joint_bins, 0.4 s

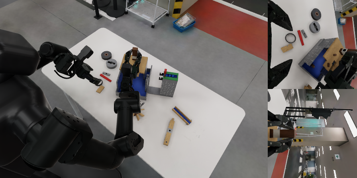R joints -29 -20 51 -77 -29 -19 -12, 613 21 209, 86 49 13, 49 -87 0, 30. L joints -11 32 -20 -128 96 68 73, 396 118 104, 55 -15 -82, -25 -97 0, 95. Camera 17 -490 976, 42 37 -83, 65 -76 -1

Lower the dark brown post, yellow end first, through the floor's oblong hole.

126 131 133 141 127 118 128 0 128 128 128 128 128 128 128 255
